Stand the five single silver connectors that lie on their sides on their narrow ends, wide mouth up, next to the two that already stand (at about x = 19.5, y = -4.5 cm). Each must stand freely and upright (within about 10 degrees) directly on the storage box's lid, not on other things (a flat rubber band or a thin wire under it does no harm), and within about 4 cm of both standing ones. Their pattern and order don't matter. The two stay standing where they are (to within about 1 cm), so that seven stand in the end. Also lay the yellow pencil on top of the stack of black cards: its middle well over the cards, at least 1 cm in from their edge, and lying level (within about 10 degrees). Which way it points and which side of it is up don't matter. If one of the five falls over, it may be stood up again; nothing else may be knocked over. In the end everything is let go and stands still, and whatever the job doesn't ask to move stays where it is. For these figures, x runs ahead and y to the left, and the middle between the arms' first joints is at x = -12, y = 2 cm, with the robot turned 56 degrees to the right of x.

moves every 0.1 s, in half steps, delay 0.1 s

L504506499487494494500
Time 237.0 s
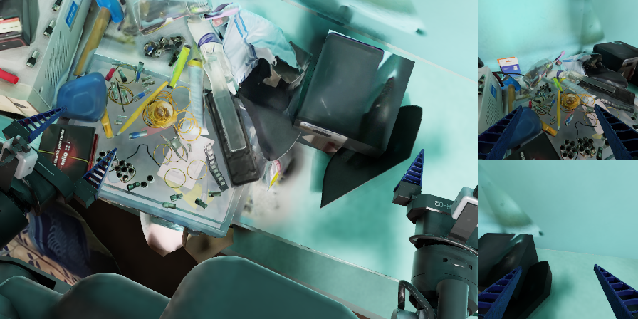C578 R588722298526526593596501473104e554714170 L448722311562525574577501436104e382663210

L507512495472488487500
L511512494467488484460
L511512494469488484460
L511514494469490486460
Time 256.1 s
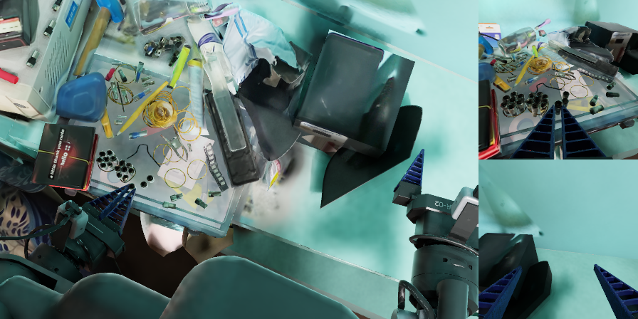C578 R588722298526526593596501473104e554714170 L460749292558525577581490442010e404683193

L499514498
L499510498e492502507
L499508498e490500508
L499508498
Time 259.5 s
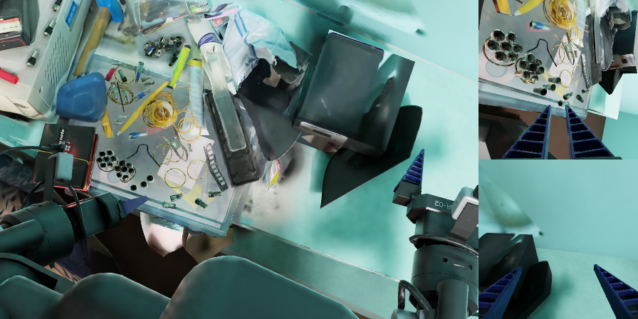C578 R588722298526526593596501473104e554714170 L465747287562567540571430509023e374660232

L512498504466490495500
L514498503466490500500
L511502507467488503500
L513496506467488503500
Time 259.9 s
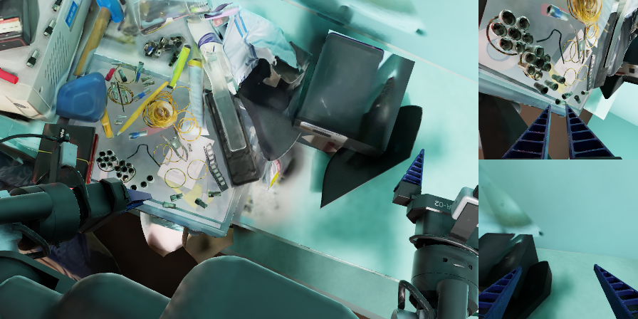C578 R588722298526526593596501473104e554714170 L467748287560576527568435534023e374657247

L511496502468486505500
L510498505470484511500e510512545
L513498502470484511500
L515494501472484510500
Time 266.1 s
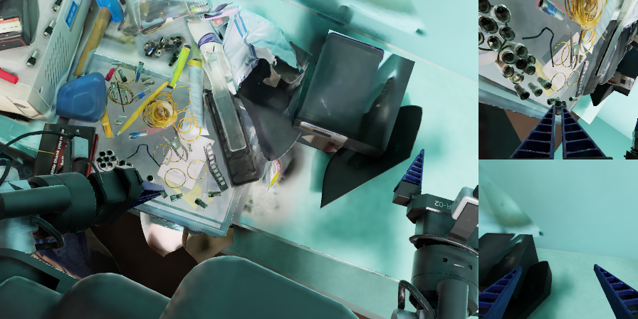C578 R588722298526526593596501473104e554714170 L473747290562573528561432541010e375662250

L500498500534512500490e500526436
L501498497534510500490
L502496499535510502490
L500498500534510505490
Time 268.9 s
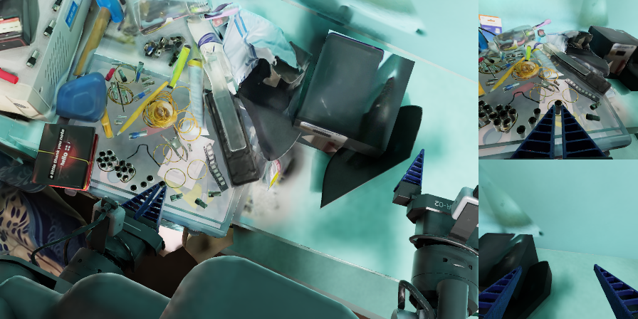C578 R588722298526526593596501473104e554714170 L474745292549529582587484453010e417684186

L500524500511512507490
L500516500508506504490
L500512500
L500512500e492506507
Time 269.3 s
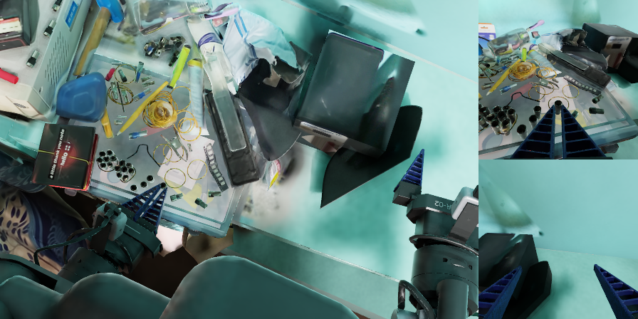C578 R588722298526526593596501473104e554714170 L473748292553526581584490447010e417686187

L500512500e489506510
L504514499
L504514499
L504508499
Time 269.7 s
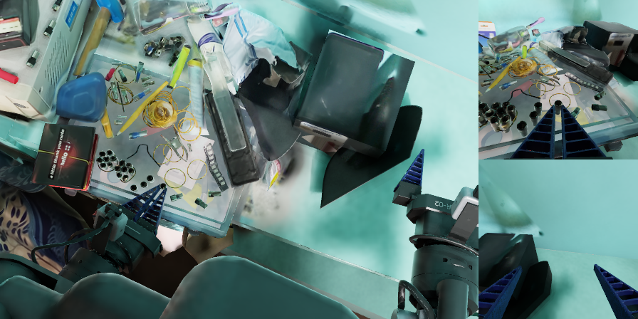C578 R588722298526526593596501473104e554714170 L473751292553526581584490447010e416688188

L502506499
L500504500
L500504500500500500514e489502506
L501502502500500500507e489502506
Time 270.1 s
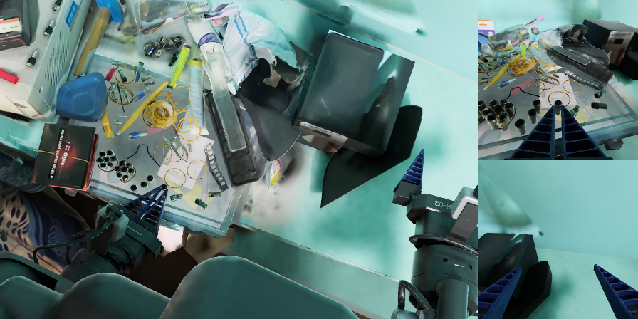C578 R588722298526526593596501473104e554714170 L473751292553526581585490448011e417688188

L506502498
L504502499
hold
hold
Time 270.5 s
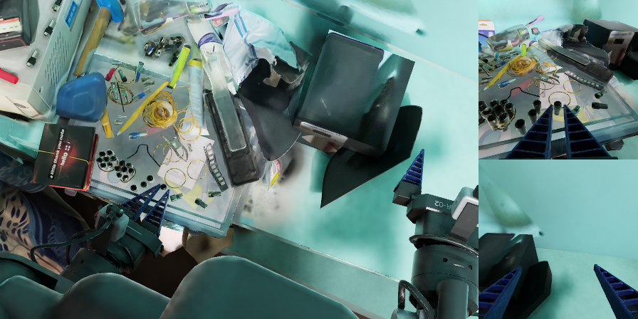C578 R588722298526526593596501473104e554714170 L473752292553526581584491447017e416688189

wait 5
L495480493
L490460484
L494466489486500490500
L499484498470500481500
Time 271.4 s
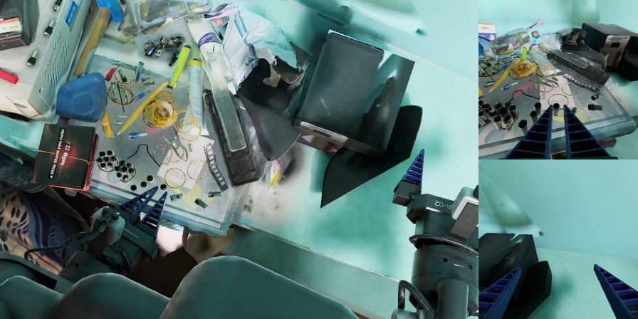C578 R588722298526526593596501473104e554714170 L472748291554527580584488448017e413684188

L505486502467502480500
L508484504469502479500
L508486504468502482500
L506488504466502483500
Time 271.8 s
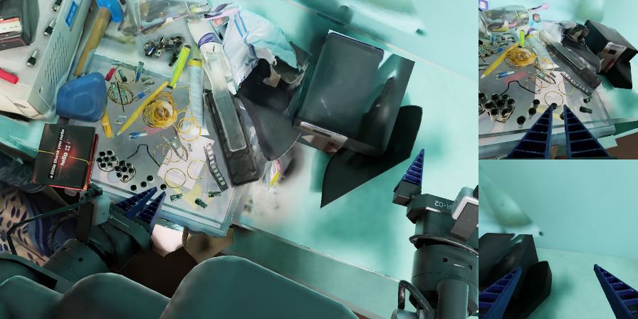C578 R588722298526526593596501473104e554714170 L472746290558537573581466453017e399680195

L508488504466502483500
L506488504467502484500
L506488504466500487500
L506490504466498487500
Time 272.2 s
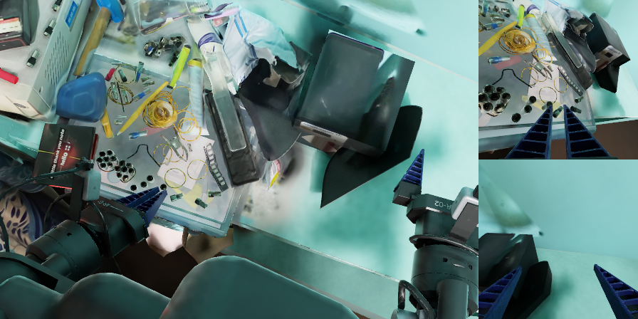C578 R588722298526526593596501473104e554714170 L473745290564549560575443467017e384676212

L508490505466498487500
L506492504464498490500
L506492504464496490500
L506494504465494491500
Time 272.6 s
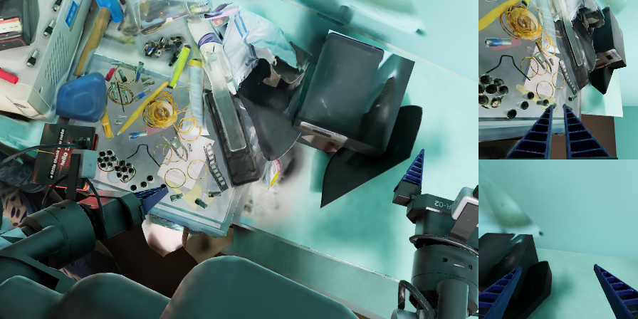C578 R588722298526526593596501473104e554714170 L474745291567557548571431484017e377671227

L506494504466494493500
L508494504464492494500
L506494504465490498500e496480561
L506494504466490500500
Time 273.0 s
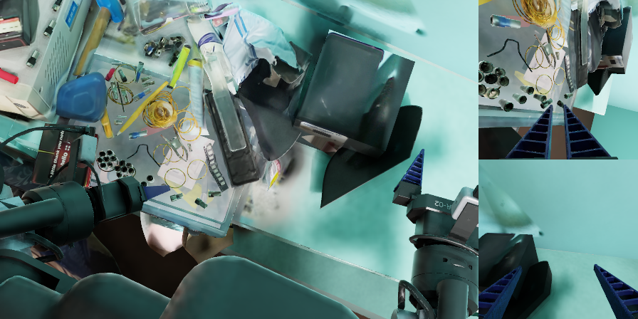C578 R588722298526526593596501473104e554714170 L475744291567566534567426512017e374665244

L507494502464488500500
L505496502465486504500
L503498503469484507500e508500540
L505496502469484507500
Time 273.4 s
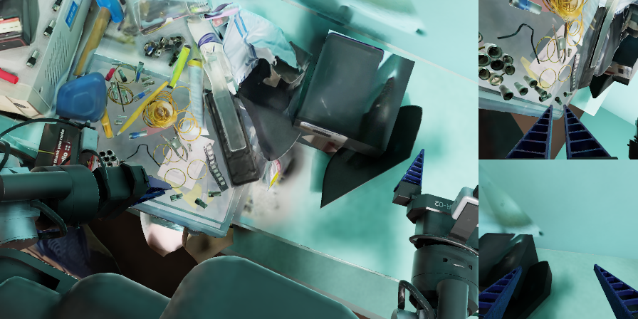C578 R588722298526526593596501473104e554714170 L475744291563575521565435538017e375661256

L507494502469482509500
L505496502471480513500
L506496500471478513500
L508496499473478514500
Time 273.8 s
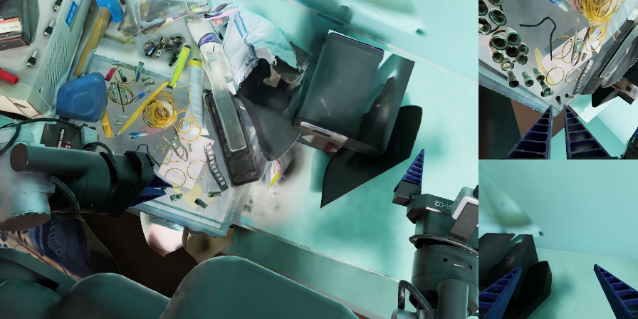C578 R588722298526526593596501473104e554714170 L476744290554584511562452562017e378663263

L508496499476478515500
L509496501478476514500
L506498500478474516500
L506498500481474518500
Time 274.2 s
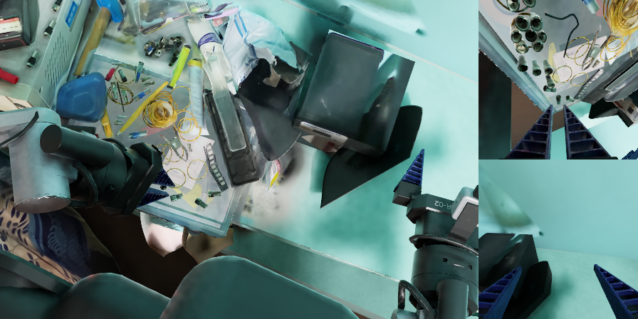C578 R588722298526526593596501473104e554714170 L476744290542591503554472580017e382670271

L508498499483472519500
L508498497485470518500
L508498497490470519500
L506500498492468518500
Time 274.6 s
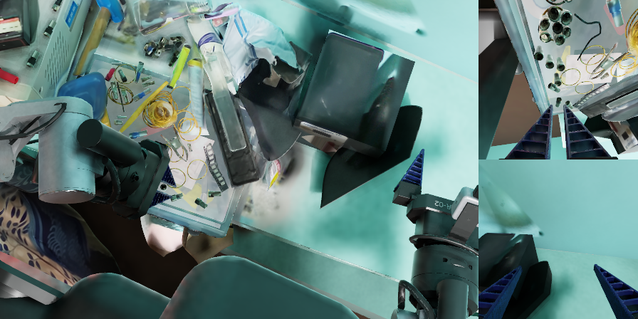C578 R588722298526526593596501473104e554714170 L477744289528596499537490592017e390677279

L509500497495468517500
L507500495497466516500
L508498493500466513500
L508500493503466514500
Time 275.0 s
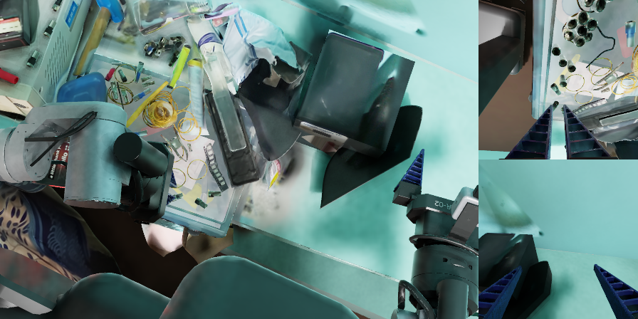C578 R588722298526526593596501473104e554714170 L477744289515599501512497599017e399684285

L507500491504466511500e544506533
L507500491508466510500e542498534
L502500495506482506500
L504498494
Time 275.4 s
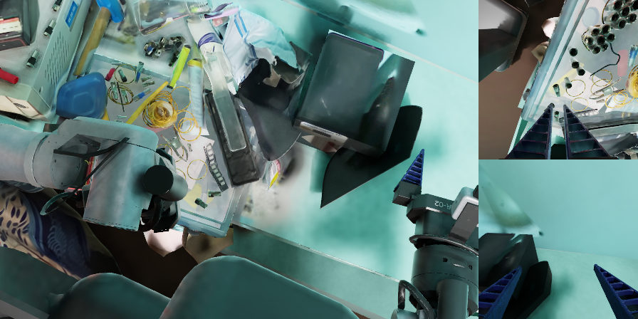C578 R588722298526526593596501473104e554714170 L478745288506600507487493599017e407687290

hold
hold
L503514501503494490500
L503528503507490483500
L496524495504492488500
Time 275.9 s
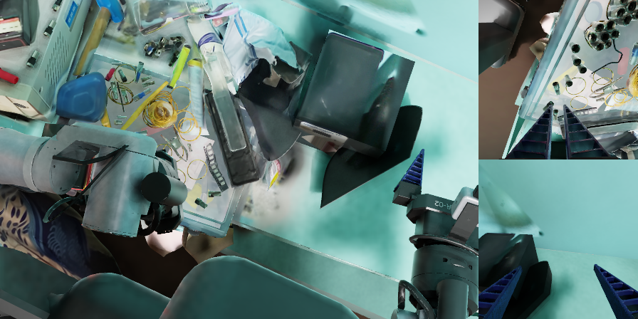C578 R588722298526526593596501473104e554714170 L479746288510599510484491598017e406687289

L495520493e481486494
L499520498501500497500e491486503
L497520503
L498514501
